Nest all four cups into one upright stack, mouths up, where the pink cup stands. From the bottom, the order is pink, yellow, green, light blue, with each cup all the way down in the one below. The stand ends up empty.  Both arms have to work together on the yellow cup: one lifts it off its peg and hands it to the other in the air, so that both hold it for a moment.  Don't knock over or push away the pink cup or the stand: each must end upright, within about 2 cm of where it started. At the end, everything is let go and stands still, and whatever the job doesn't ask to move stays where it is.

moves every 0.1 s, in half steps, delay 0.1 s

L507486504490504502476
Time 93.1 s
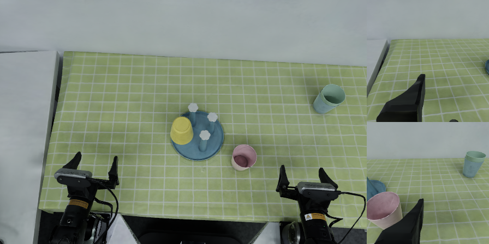C568 R584700296505536593600499495100 L442696302513530595599497488101

L514470507483508502476
L533448524469516507487
L547434539462522507500
L569438557456528511500
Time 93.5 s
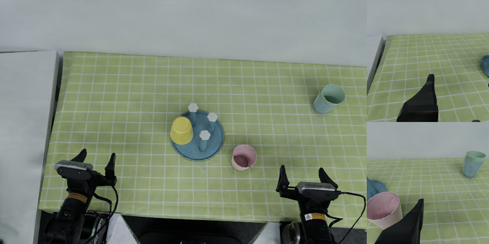C568 R584700296505536593600499495100 L445689305518544588598497482077

L583448566454534514500
L605470571455536517500
L620484572456540520500
L638506564458540519500
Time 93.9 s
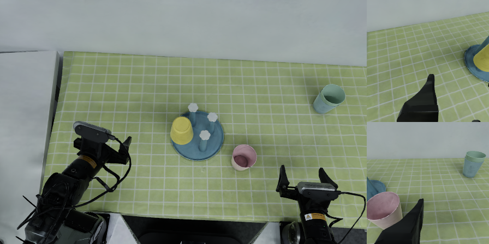C568 R584700296505536593600499495100 L458683315528564572594498465077

L644520553464540522500
L650536534468542522500
L650546520470540523500
L618538508479532518500
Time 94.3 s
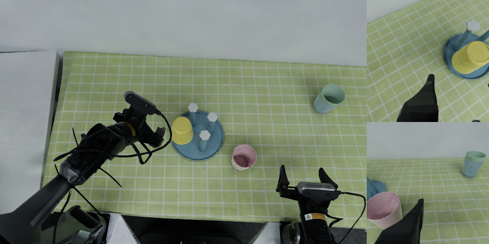C568 R584700296505536593600499495100 L485688324533583545582499442077

L586530500486522513500
L544516498494512508500
L519504499498506504500
L507498499
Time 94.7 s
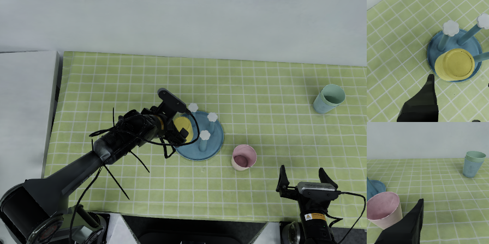C568 R584700296505536593600499495100 L495692324532587537576499436077

L504498500
L504498500
L504498500
L504498500
hold
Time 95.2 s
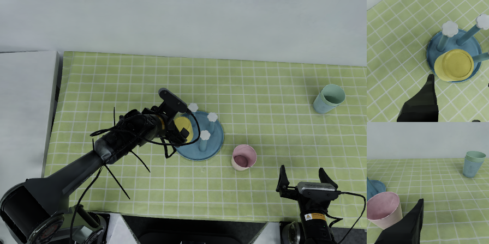C568 R584700296505536593600499495100 L495692324533587537576499435077

hold
hold
hold
L510520507
L519536512
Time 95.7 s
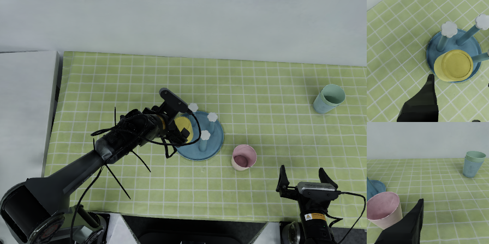C568 R584700296505536593600499495100 L496693324532587537576500435077

L525542518
L516532513
L513528509
L511526508
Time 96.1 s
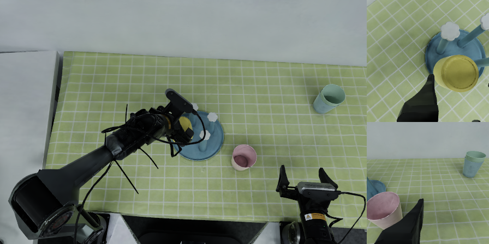C568 R584700296505536593600499495100 L499697326532587537575500434077

L511526508
L508524506
L509522505
L507520504
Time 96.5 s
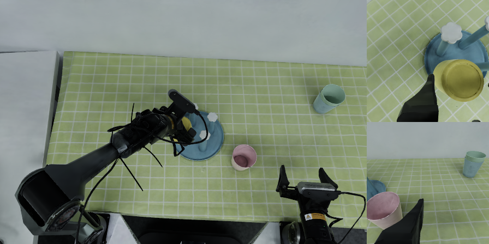C568 R584700296505536593600499495100 L500701328532587537575500434077

L507520504
L507520504
L505516503
L502512501
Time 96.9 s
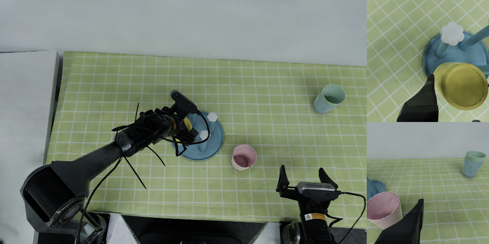C568 R584700296505536593600499495100 L502704328532587537575500434077

L500508500
L498506499
L498506499
L498504499
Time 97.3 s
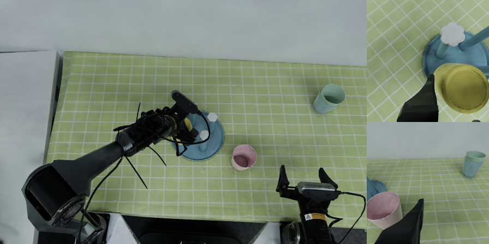C568 R584700296505536593600499495100 L502704329532587537575500434077

hold
hold
hold
hold
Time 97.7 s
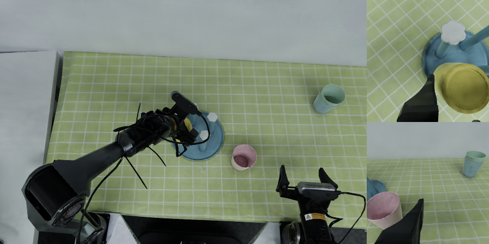C568 R584700296505536593600499495100 L502705328532587537576500435077

hold
L500500500498500499471
L500500500500500500471
L499500502499500502484
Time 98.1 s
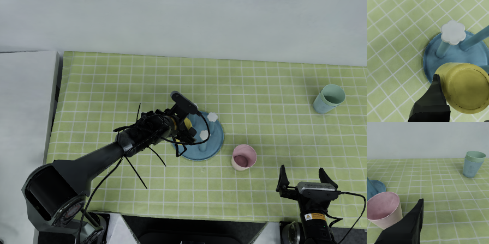C568 R584700296505536593600499495100 L502705328532587537576500435061

L500500500500500500489
L500500500500500500489
L500500500500500500489
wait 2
R492486503494498511500 L500476500
R482470504492498520500 L500450500
R468450513483496536500 L500410500
